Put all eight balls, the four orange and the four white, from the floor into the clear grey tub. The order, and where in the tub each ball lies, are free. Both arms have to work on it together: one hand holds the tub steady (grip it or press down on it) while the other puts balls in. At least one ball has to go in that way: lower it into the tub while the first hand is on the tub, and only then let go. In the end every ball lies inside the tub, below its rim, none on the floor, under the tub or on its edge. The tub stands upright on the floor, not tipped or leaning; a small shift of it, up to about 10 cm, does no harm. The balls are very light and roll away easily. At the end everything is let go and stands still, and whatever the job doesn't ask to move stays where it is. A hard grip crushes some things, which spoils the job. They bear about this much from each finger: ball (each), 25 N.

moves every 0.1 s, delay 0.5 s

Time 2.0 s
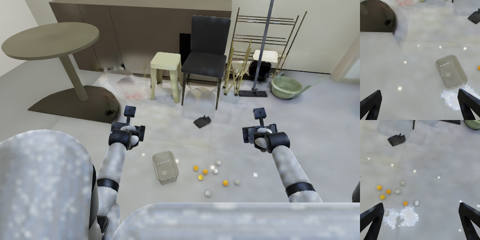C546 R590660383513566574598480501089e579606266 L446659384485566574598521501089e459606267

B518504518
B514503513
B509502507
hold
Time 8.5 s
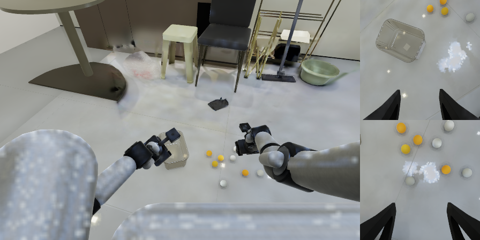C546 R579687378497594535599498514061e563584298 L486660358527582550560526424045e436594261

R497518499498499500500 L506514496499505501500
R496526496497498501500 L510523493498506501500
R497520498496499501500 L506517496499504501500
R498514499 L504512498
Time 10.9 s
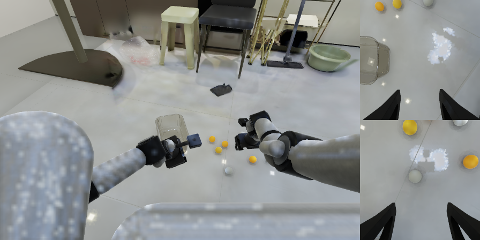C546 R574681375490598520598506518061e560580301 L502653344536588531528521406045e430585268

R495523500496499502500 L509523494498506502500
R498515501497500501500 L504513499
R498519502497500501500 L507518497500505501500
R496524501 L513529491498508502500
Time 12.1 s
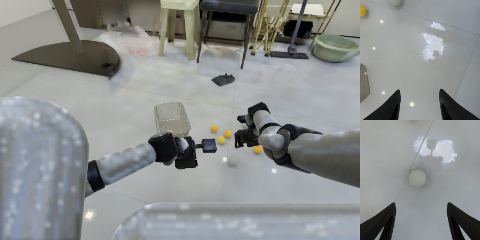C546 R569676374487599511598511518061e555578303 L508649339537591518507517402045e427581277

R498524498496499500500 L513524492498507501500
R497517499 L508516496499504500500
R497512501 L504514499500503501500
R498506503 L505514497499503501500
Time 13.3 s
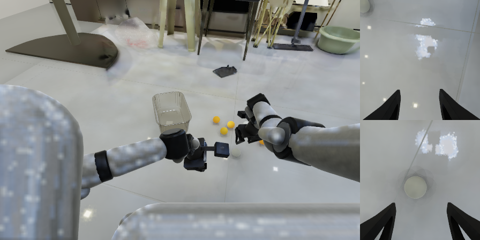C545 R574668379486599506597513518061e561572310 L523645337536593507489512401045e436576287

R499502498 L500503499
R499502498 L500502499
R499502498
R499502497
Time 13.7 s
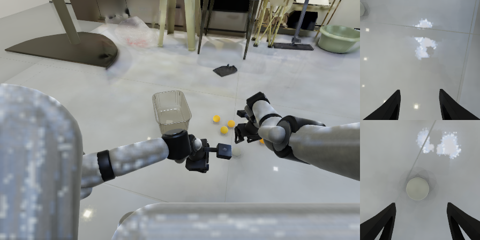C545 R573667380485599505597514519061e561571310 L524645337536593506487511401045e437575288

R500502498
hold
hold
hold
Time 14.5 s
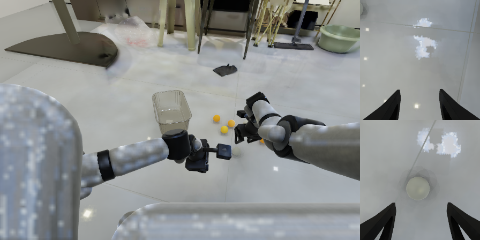C546 R571669376485599504597514520061e560573307 L522647333535593506487511401045e435577284

R537512501509507494500e515528481
R534511501510505493500e518533475
R527509499511504494500e518532472
R518508495511502495500e518533467
R507508490510500496500e518532463
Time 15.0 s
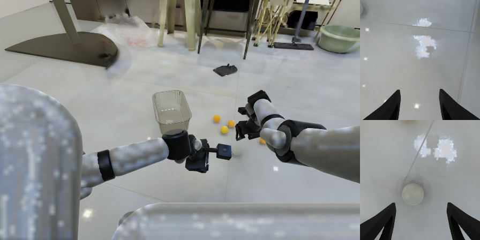C546 R576668380489599512598509517061e562577304 L522647333535593506487511401045e435577284

R494509484508498498500e517529462
R484509479507497500500e516526461
R477508476505496501500e514522462
R473508473503496502500e512518466
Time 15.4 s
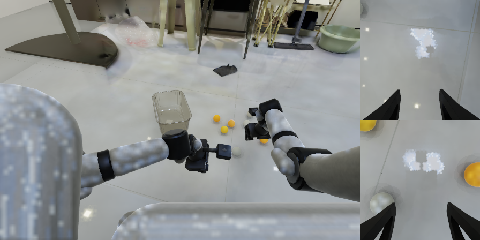C546 R585669382497596526599500513061e568587295 L522647333535593506487511401045e435577284

R473506475503496503500e510514470
R478505479502497503500e507510476
R488504485e504506485
R496502494e502503493
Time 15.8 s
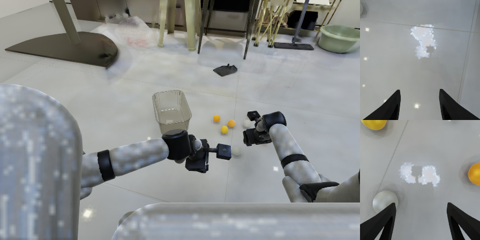C546 R579670376496592539598497517061e575598280 L522647333535593506487511401045e435577284

hold
hold
hold
hold
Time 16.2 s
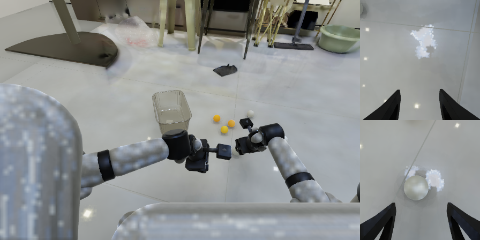C546 R570671369490591541598500522061e577602272 L522647333535593506487511401045e435577284

hold
hold
hold
hold
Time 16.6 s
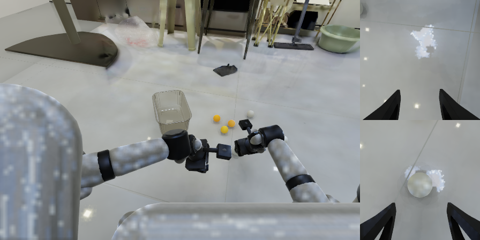C546 R570671368491591541598500522061e578602271 L522647333535593506487511401045e435577284

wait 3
R498508503
R497515506500499500500
R497524508
R494526512
R493520516
R492517514
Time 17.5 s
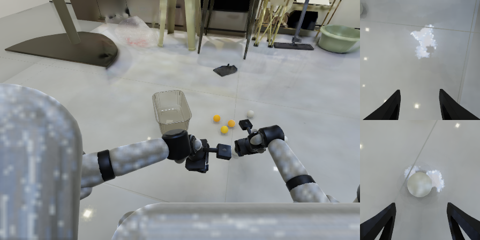C546 R570671368491591541598500522061e577602271 L522647333535593506487511401045e435577284

R494512511501499501495
R495509509501499501495
R497504506501499501492
R499501504500499501492
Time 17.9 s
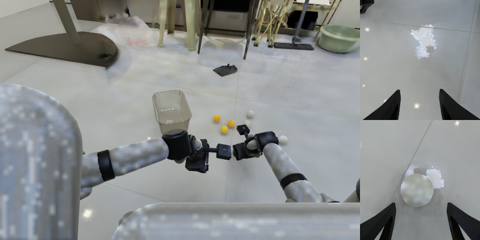C546 R570683370492591540598500521061e574601276 L522647333535593506487511401045e435577284

R500500503500500500492
R501500503500500500492
R500500502500500500492
R501500502500500500492
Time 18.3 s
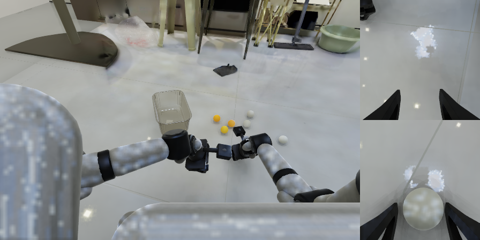C546 R568687373491591541597500522055e571599280 L522647333535593506487511401045e435577284

R500500502500500500492
R500500502500500500492
R499501501500500500492
R499501500500500500495
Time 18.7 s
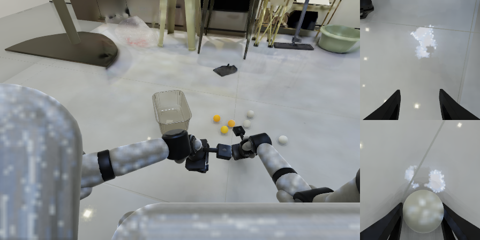C546 R568687373490591541597501523042e571599281 L522647333535593506487511401045e435577284

R500501499500500500495
R501485496501500500506
R502469492
R504452490504499500500
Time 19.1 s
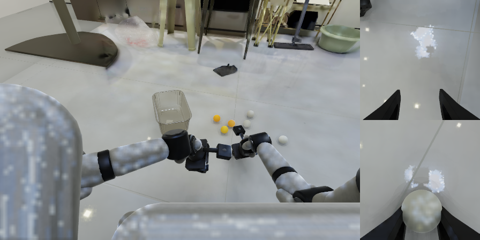C546 R568687374490591541597500522033e571599281 L522647333535593506487511401045e435577284

R504450484505500501500
R504450479505500501500
R506450480505500500500
R505454484505500500500
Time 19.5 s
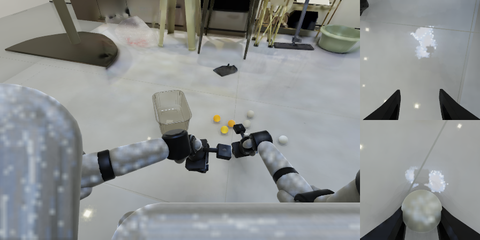C546 R567681374489590542597501522033e573600278 L522647333535593506487511401045e435577284

R503459486504500501500
R501480489
R499497494
R498506495
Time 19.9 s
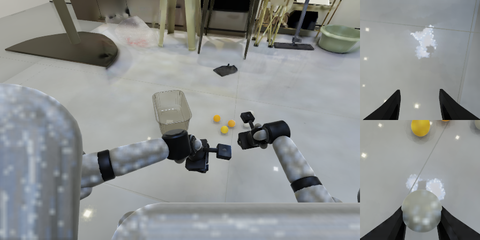C546 R568658370487586549597501523033e580603267 L522647333535593506487511401045e435577284

R499505495
R499505496
R498504496
R499503497
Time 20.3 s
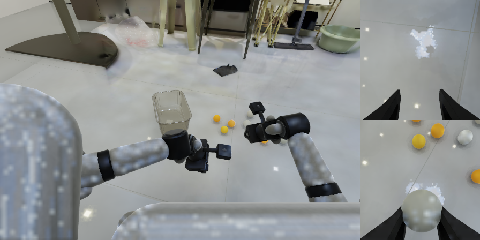C546 R570643367487583555597500523033e583603262 L522647333535593506487511401045e435577284

R500502498
R500502499
hold
hold
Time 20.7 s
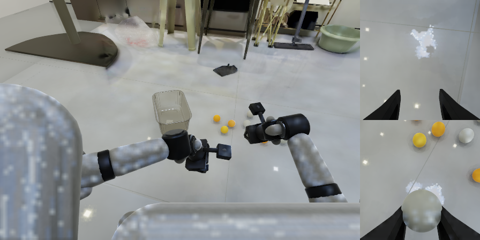C546 R570644367487583554597501523033e583604261 L522647333535593506487511401045e435577284

hold
B505500504
B510499508
B515498511
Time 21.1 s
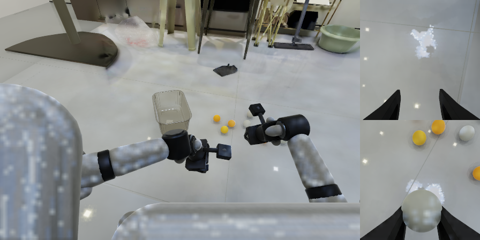C546 R570645366487583553597501523033e583604261 L522647333535593506487511401045e435577284

B518498513
B519497513
B519497513
B519497513
B519497513
B519497513
B518498513
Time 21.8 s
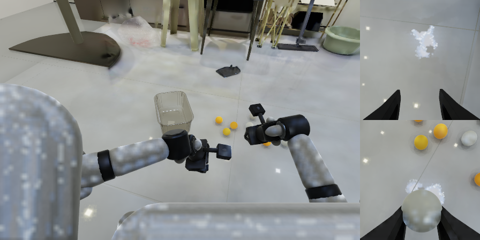C546 R570637366487584553598501522033e582596261 L522639334535593506486511402045e435570285

B518498513
B518498513
B519497513
B519497513
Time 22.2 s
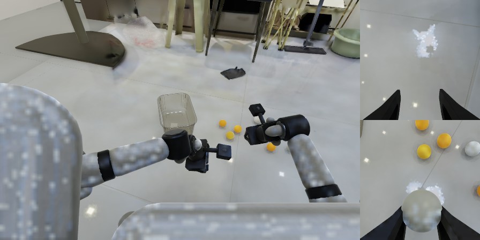C546 R569646369487584553598501522033e581605264 L520648336535593506486511402045e433578288

B519497513
B519497513
B519497513
B519497513
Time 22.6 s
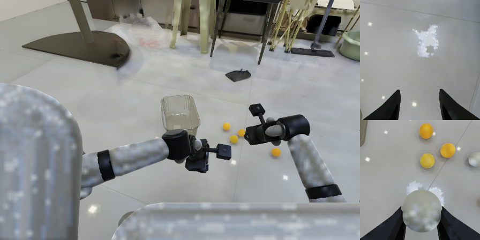C546 R570645362487584553597501522033e583604257 L522647330535593506486511402045e435578281

B519497513
B519497513
B519497513
B519497513
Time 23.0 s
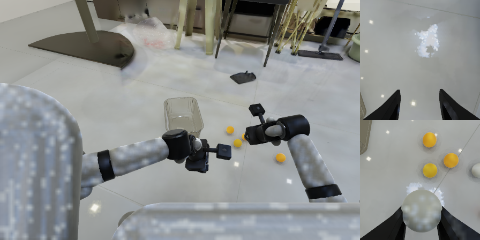C546 R567644369487584553598501522033e579603264 L518646337535593506486511402045e431576289

B519497513
B519497512
B519497512
B519497513
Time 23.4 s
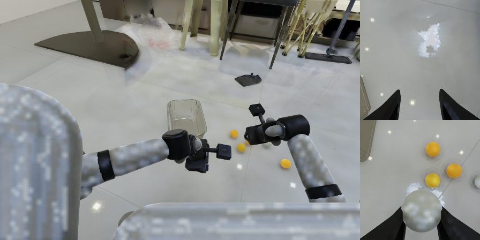C546 R571648368487584553597501523033e585607263 L523650335535593506487511401045e437580285

B519497513
B519497513
B519497513
B518498513
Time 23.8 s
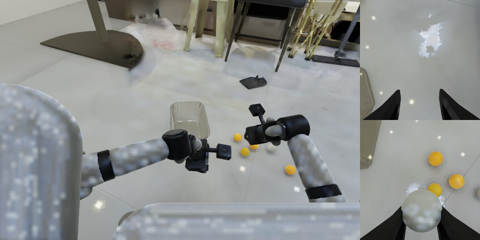C546 R569644362487584553597501522033e582603257 L521646330535593506486511402045e434576281

B518498513
B518497513
B519497513
B519497513
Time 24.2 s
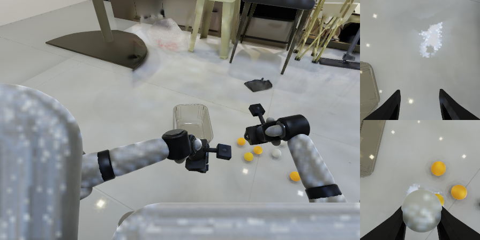C546 R568637368487584553597501523033e581596263 L520639335535593506487511401045e433569285

B519497513
B519497513
B519497513
B519497513
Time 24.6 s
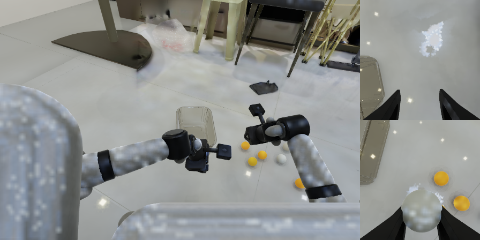C546 R570643365487584553597501522033e583602260 L522645333535593506486511402045e435576284

B519497512
B519497512
B519497513
B519497513
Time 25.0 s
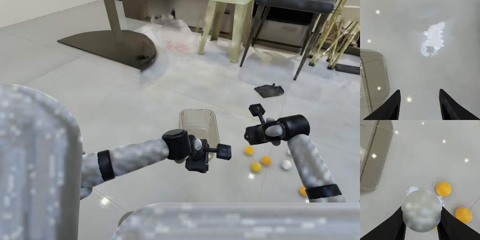C546 R571643365487584553597501523033e585602260 L523645332535593506487511401045e437575282

B519497513
B519497513
B519497513
B519497513
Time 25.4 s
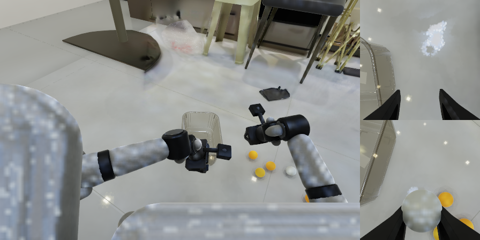C546 R570643367487584553597501523033e583602262 L522645334535593506487511401045e435575284

B519497513
B519497513
B519497513
B519497513
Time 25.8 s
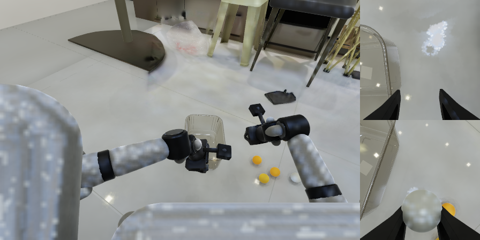C546 R571642367487584553597501523033e584601262 L523644333535593506487511401045e436575284

B519497513
B519497513
B519497513
B514498509
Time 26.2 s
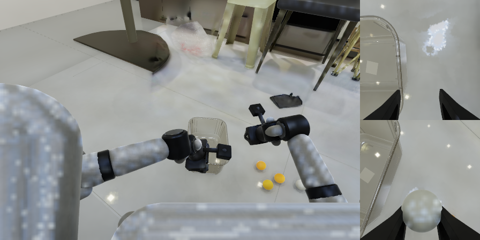C546 R571644366487584553597501523033e585603261 L523646333535593506488511401045e437576283

B509499505
hold
hold
hold
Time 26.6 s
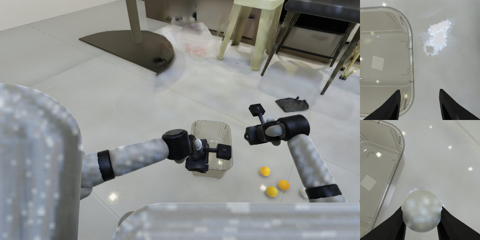C546 R568644365487584553597501523033e581603260 L520646332535593506487511401045e433576283

hold
R487502500499493499500 L502514502
R474502500498486498500 L504527504
R468502501497482498500 L506532503
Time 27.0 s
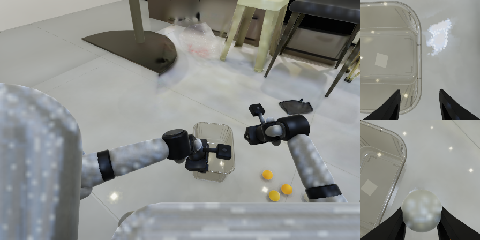C546 R565646365487584553597501522033e579604260 L517648332535593506486511402045e431579283

R474500505498483497500 L508529502
R473502504498482496500 L508521503
R471502502498482497500 L506516503
R473503503498482497500 L503508504501500499495
R475504505498482497500 L502503503501500499495
R476509505497482497500 L501501503501499500492
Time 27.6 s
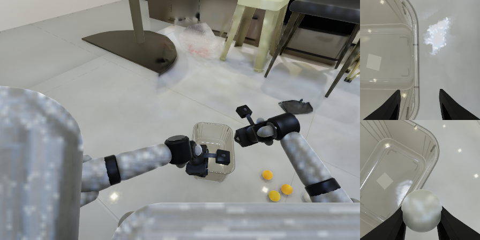C546 R553647364478586547591501541033e582601263 L518657332534594504486509401045e433582283

R477513506498482496500 L501501502501499500492
R481519507498483497500 L501501502501500500492
R481523507498482498500 L501501502501500500492
R487528508499489498500 L501502501500500500492
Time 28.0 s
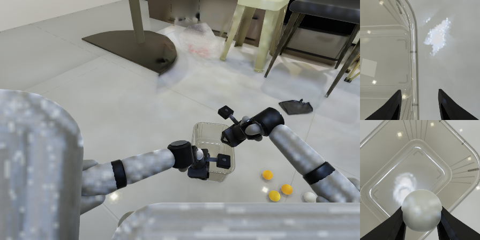C546 R537649363469588535575500566033e586593273 L519662332535594504485509402040e436584283

R490532507500496499500 L500502501500499500492
R491529504 L500501501500500500492
R491531502 L500501501500500500492
R492536503 L500501500500500500493
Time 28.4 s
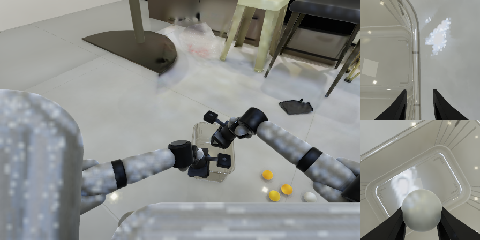C546 R529657364464591523556500583033e584587281 L520662333535594504485510402027e436585283

R495527499 L499501500500500500495
R496520500 L500501500500500500495
R497519505 L500501499500500500495
R498519504 L500501499500500500495
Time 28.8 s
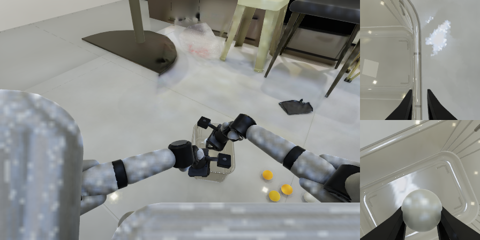C546 R526667368465591523552498585033e578588285 L520662333535594504485510402014e436585283

R498515502 L500501500500500500495
R499508503500501500521 L500501500500500500506
R501504502500501500521
R503502501500500499514
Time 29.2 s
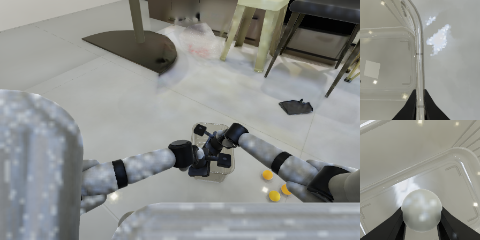C546 R523677367464591522552500585033e573591286 L520662333535594504485510402008e436585283

R504502501
R503503501
R503503500
R502502500
